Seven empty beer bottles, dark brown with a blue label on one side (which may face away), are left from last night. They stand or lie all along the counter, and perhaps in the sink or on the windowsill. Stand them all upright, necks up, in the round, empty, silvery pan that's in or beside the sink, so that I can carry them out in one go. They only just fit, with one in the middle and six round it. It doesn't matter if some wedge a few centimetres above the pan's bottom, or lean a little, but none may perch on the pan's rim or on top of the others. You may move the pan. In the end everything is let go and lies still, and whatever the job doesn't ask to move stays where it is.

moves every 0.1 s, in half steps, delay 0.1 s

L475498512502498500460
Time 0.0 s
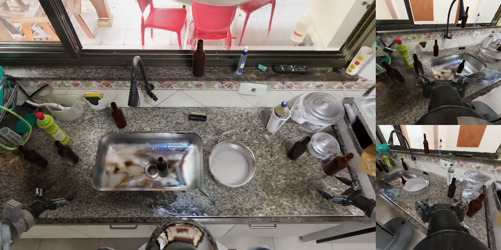C558 R640737327459558570586501550102e622709201 L380740322527561575594499467102e386704183

L449498521502498500460
L432498529502498500462e460460527
L428498529502496500481e460450527
L435500522502494500492
L435500522
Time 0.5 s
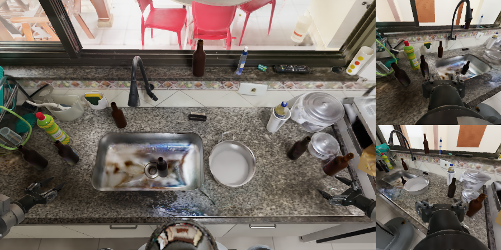C558 R640737327459558570586501550102e622709201 L366739329525559577595500468056e379698188

L432498527504496498500e468474532
L436498526e470472530
L431502523502496500500
L432496527502496500500
L437498524
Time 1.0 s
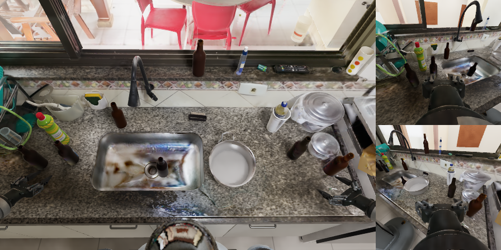C558 R640737327459558570586501550102e622709201 L351738335524557579595500470056e372695196

L436498524504496500500
L430498529504496500500
L436500524502496498500
L437498524504496500500
L432498525504494500500
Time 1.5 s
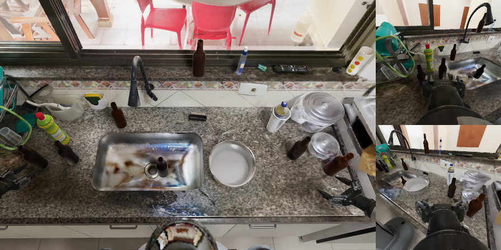C558 R640737327459558570586501550102e622709201 L336737342522555581596501472056e366694206

L437498524
L438498526502496498500
L436498524
L439500522504496500500
L459500513
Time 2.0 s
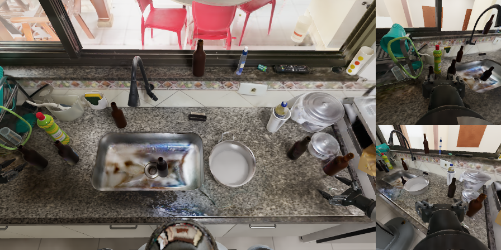C558 R640737327459558570586501550102e622709201 L322737349521552583597502475056e361693217

L473506514
L481506521
L486506525
L485508517
L487506513502498498500
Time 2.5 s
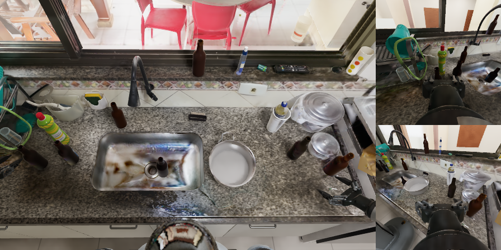C558 R640737327459558570586501550102e622709201 L317738353520552583597502476056e359692223

L489504511
L491504509
L493502509
L493502509
L493502509
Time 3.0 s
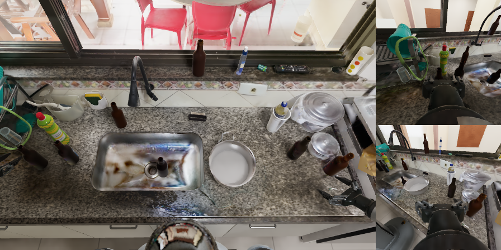C558 R640737327459558570586501550102e622709201 L315739355520551583597501476056e358692226

L495502508
L498502504
hold
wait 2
L503508516500498500490
L506514528500498500490
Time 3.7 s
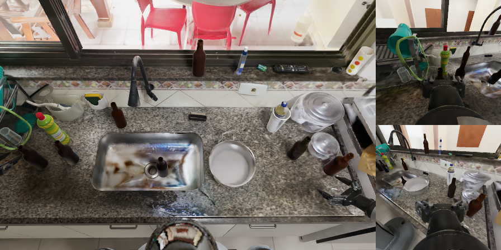C558 R640737327459558570586501550102e622709201 L314740357519551584597501478053e358691228

L512516531500502500493
L510514527
L501512518
L501510514
L501506512
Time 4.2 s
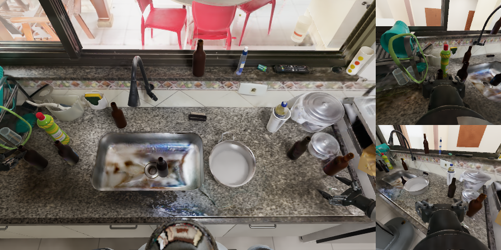C558 R640737327459558570586501550102e622709201 L316743363520551584597501476047e357691232

L501506510
L501506510
L501506510
L501504510
L501504508
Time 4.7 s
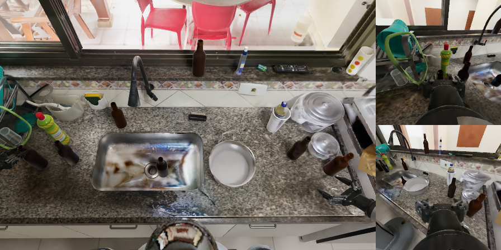C558 R640737327459558570586501550102e622709201 L317744365520551583597501476047e356690234

L498502504500498500460
L498502502500498500460
L500500500500500500464
L502500500500500500474
L502500500500500500474
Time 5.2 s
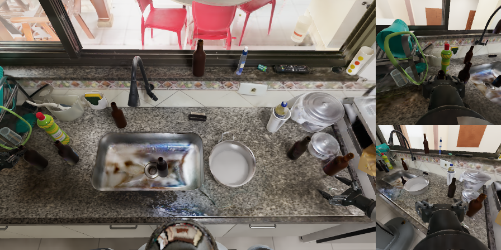C558 R640737327459558570586501550102e622709201 L317745366519551584597501477027e356690234

L500500500500500500474
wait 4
L504476498
L510454495
L536428492502506500490
L561420486502510500490
L571432483504510500490
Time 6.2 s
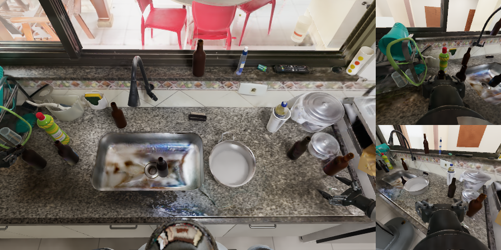C558 R640737327459558570586501550102e622709201 L322735363521553582597500475027e358692229

L573450481504510502490
L571464479502510502490
L573466479502510500490
L573472479500512500490
L573478477500512502490
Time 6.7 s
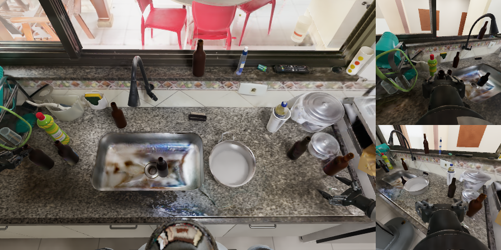C558 R640737327459558570586501550102e622709201 L338726357528552581595500468027e361694219

L573480477500510502490
L574484475500510500490
L573484477500510500490e512488467
L573484479500510500490e512482469
L575484481500510502490
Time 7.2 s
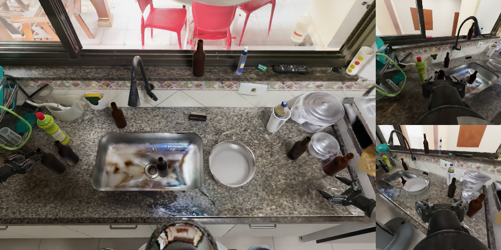C558 R640737327459558570586501550102e622709201 L355723351534552578592500460027e364694211

L577486483502510500490
L579486487502508500490
L577486489500508500490e511488479
L580484491502510500490e509484483
L578488493502508500490
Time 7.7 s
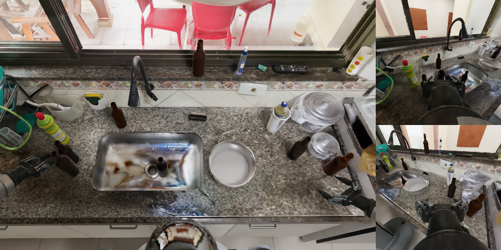C558 R640737327459558570586501550102e622709201 L374720347539552576589500454027e366693206

L578490495502508500490
L580488497502510500490
L578488501502508500490
L578488503502506500490e500486498
L580490503502508500490e498482500
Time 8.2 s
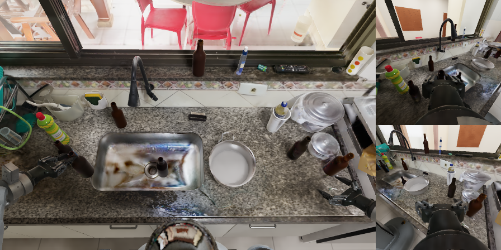C558 R640737327459558570586501550102e622709201 L392718347544552574586499449027e367692204

L578494503502508502490
L579492507502506500490
L583492506502506500490
L581494509502508500490
L581494511500508500490e486486525
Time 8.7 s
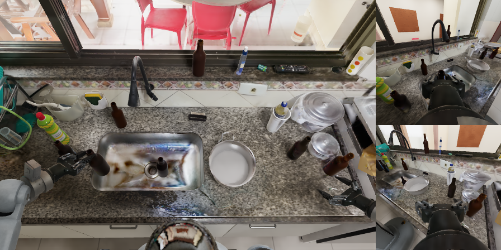C558 R640737327459558570586501550102e622709201 L410717349547551572584500445027e366691207

L579494513500506500490e484484529
L579496513502506500490
L579498513502506500490
L577498513502506500490
L577496513502506500490
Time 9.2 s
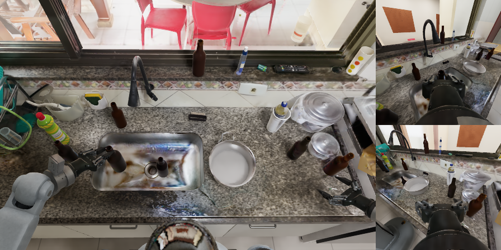C558 R640737327459558570586501550102e622709201 L428717353550550571582500442027e361689216

L577496515
L577496515502506500490
L577496513502508500490
L575494515
L577494515502504498490
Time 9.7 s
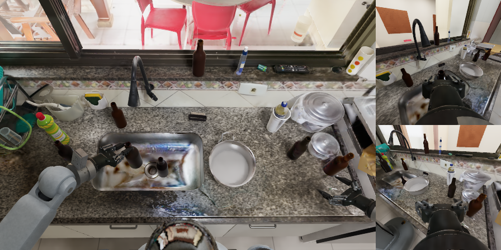C558 R640737327459558570586501550102e622709201 L446716357552550569580500440027e357688230

L577496513
L575494515502506500490
L577492513502506500490
L575492515
L575492513502504500490
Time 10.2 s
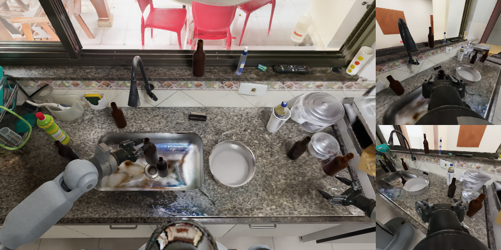C558 R640737327459558570586501550102e622709201 L465716361554549568578500438027e356686250

L575492511
L573490513502504500490
L575488511
L571488513502504498490
L571486515e528470582
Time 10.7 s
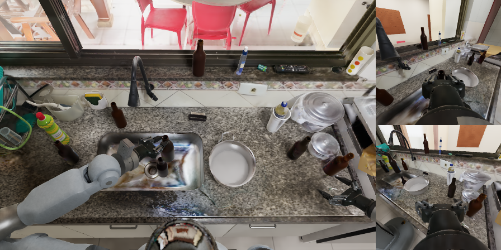C558 R640737327459558570586501550102e622709201 L484715364557549566576501435027e360683273

L569486517e534464584
L569488515502502502490
L569490513
L571488513
L571484513500502500490
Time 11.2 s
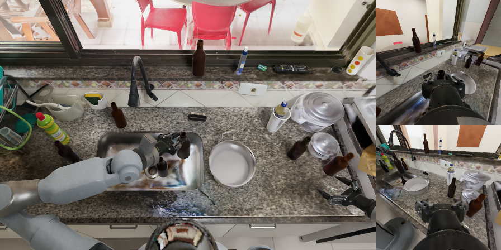C558 R640737327459558570586501550102e622709201 L501713367557550565575501434027e369676293

L571482513e555462566
L571480517e558458562
L569486513
L569488513500502500490
L571488513
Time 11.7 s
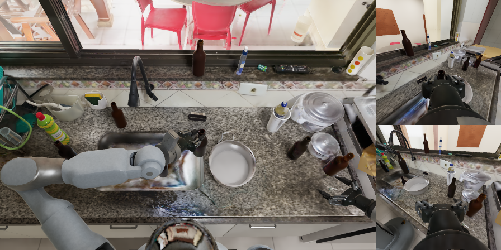C558 R640737327459558570586501550102e622709201 L520711369558551564573501432027e384670310

L571484515
L571490513
L569496513500500500490
L563500512e562484534
L543496511
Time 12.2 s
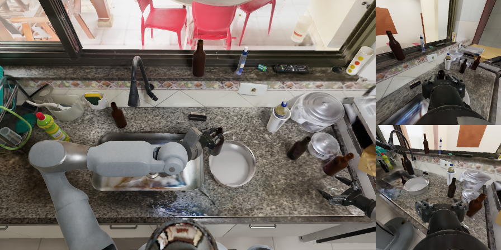C558 R640737327459558570586501550102e622709201 L538711370559551563573501431027e399667321

L527506510
L521516509
L522520505
L518514507
L515508507
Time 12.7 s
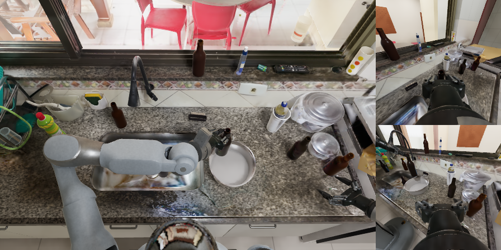C558 R640737327459558570586501550102e622709201 L544714371559551563573501431027e407667325

L511508507
L508506505
L508504505
L506502506
L506504506
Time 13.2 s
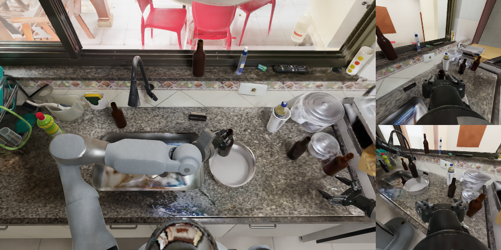C558 R640737327459558570586501550102e622709201 L546716372559551563573501431027e409668326

L508504505500500500490
L506502504
hold
hold
hold
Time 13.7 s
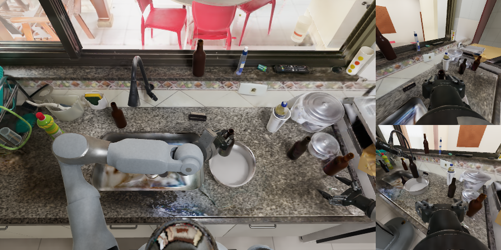C558 R640737327459558570586501550102e622709201 L547717372558551563573501432027e411669327

hold
L500528502
L500558504
L500580502
L500550500
L500542500
L502540502
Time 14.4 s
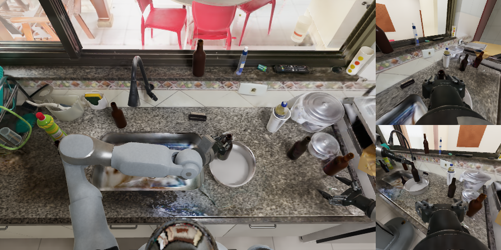C558 R640737327459558570586501550102e622709201 L547729373559551563573501432027e412675328

L500550498
L500536500
L500526502e506496502
L500522500e506488502
L500514500
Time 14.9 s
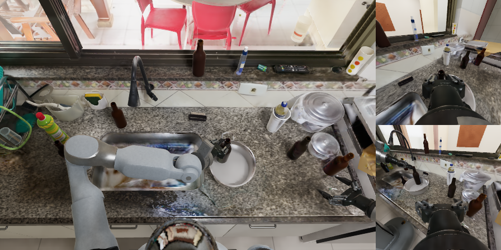C558 R640737327459558570586501550102e622709201 L547739373559551563573501431027e413678329

L500510502
L502506502
L502508500
L504508498e508486501
L502510498e508484501
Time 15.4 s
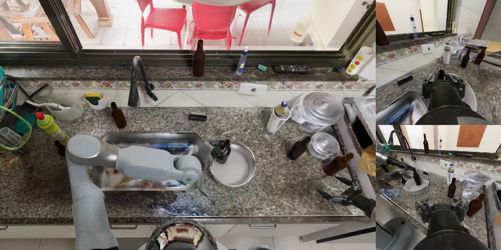C558 R640737327459558570586501550102e622709201 L547742373559551563573501432027e414677329

L502508500
L500504502
hold
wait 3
L500500500500500498514
L500500500500500498514
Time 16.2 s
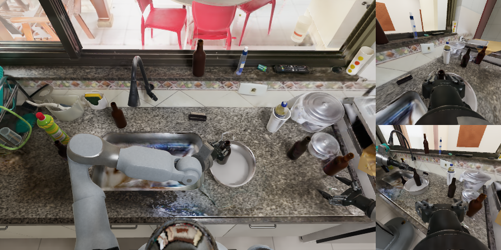C558 R640737327459558570586501550102e622709201 L548743373559551563573501431028e415676330

L498502500500500500513
L498502498500500500505
hold
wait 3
L483478491
L467452482
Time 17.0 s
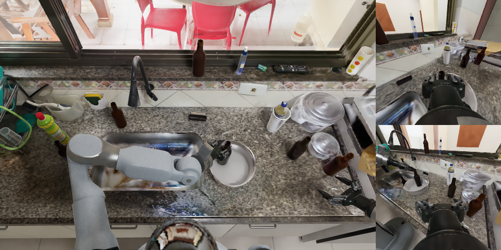C558 R640737327459558570586501550102e622709201 L546742372559551563573500432040e412675328

L450446479
L445456480
L441468480
L439476482498500502500
L435484484
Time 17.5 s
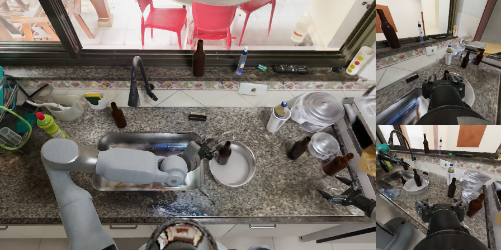C558 R640737327459558570586501550102e622709201 L531732369558551564573501432040e397670320

L433488486
L431494491500500500515
L431496493500500502515
L431500493498500502511
L431498493
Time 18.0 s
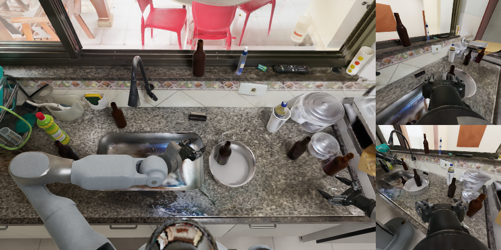C558 R640737327459558570586501550102e622709201 L513731367557552563574501433054e381670307

L427500495500498500500
L429502495
L431502495
L429502495498498502500
L430500497
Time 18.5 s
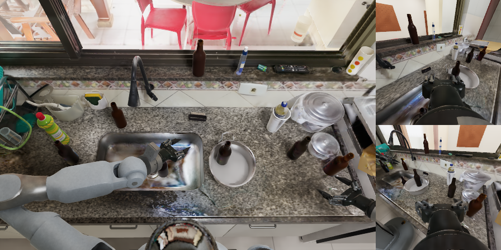C558 R640737327459558570586501550102e622709201 L495731366556553564575501434054e367673289

L433500494
L428502497
L430502497
L430500499500498500500
L428500499
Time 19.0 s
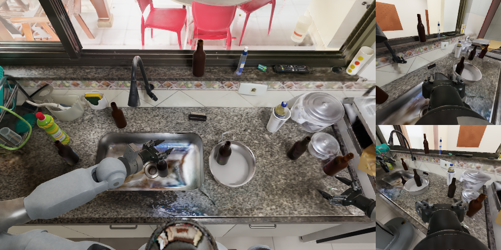C558 R640737327459558570586501550102e622709201 L477732365556553564575501434054e358679269

L426500501498496502500
L426500503
L426498503
L424498503
L424498503
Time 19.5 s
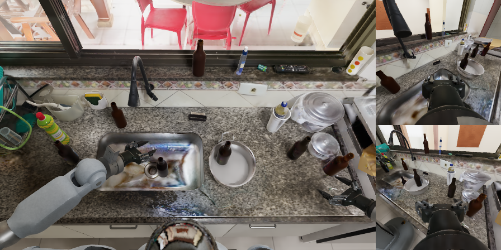C558 R640737327459558570586501550102e622709201 L459733364555554564576501435054e356687250

L424498503500496500500
L424498505
L424496505
L422496503
L422498503500496502500
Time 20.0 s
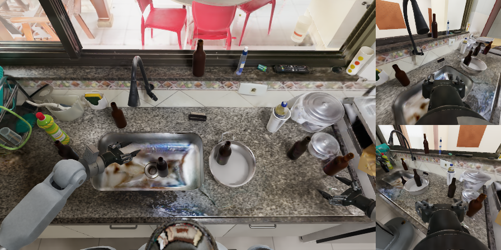C558 R640737327459558570586501550102e622709201 L441733364554554564576501435054e356692237

L422500503
L422500501
L420500503498496500500e504492472
L422500503e504486476
L422500503
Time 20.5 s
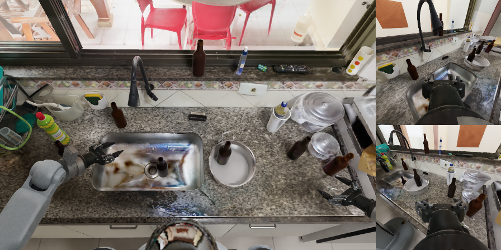C558 R640737327459558570586501550102e622709201 L423734363553555564577501436054e358694229

L420500503500496500500
L420498503
L420498501500496500500
L420500501
L420500501500496500500e501486492
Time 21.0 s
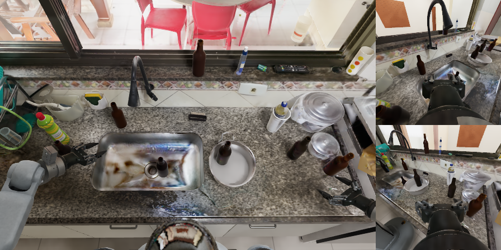C558 R640737327459558570586501550102e622709201 L405734362552556565578501437054e358693225

L418500502e500484496
L420500501500496502500
L420500501
L422498501
L420500501500496500500
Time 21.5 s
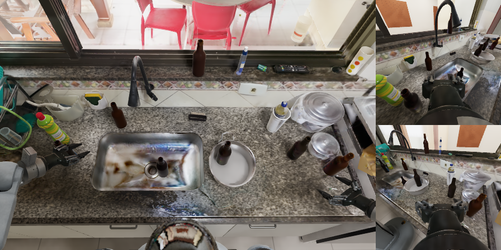C558 R640737327459558570586501550102e622709201 L387735362551556565578501438054e358691225

L422498501
L420500501498496502500
L420500503
L422498503
L422500503
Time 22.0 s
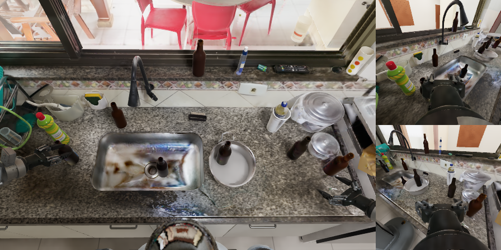C558 R640737327459558570586501550102e622709201 L369735361550557565579501439054e358690228

L428502505
L448502504500496500500
L460508505
L468510508
L471508510
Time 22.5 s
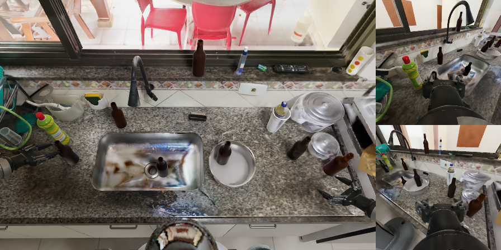C558 R640737327459558570586501550102e622709201 L356737363548557566580502440054e357690232

L476506508
L480504505
L486504505
L488502505
L490500505
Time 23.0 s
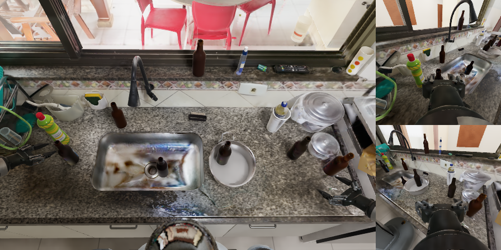C558 R640737327459558570586501550102e622709201 L352738364548558566580502440054e356689236

L490500505500498500500
L492500505
L492502505
L494502504
hold
